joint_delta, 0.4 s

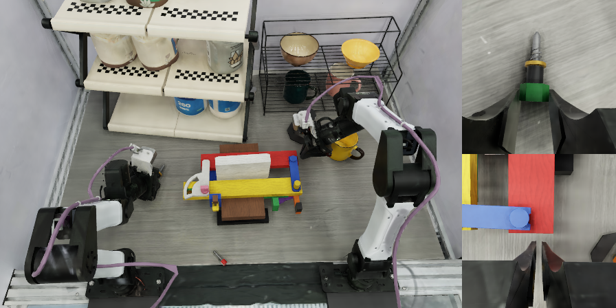R joints 1 108 79 -62 -47 -90, 341 -193 92, -2 74 -67, 100 2 0, 6. L joints 1 76 15 24 18 14, 296 266 19, 76 -29 -58, -36 -93 0, 32. Camera -193 21 953, 53 0 -85, -2 -100 -1

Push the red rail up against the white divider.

R506497499506499509499 L500468514459501501468
